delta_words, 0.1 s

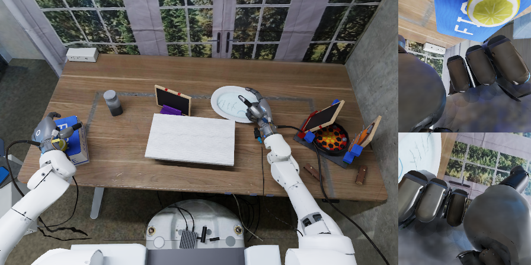R 188 850 668, -87 -9 48, -37 -53 -76, 95, tips -71 -105 234, -75 -221 233, -25 -143 134, -4 -144 128, 9 -151 122. L -481 826 515, 13 83 54, -95 -4 29, 77, tips -94 114 225, -95 204 224, -40 140 131, -21 144 128, -4 149 121. Camera 986, 1 86 50, 100 -1 0

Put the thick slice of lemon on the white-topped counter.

L left 22 down 3 near 31 tipnear 4 ccw 1 open 2
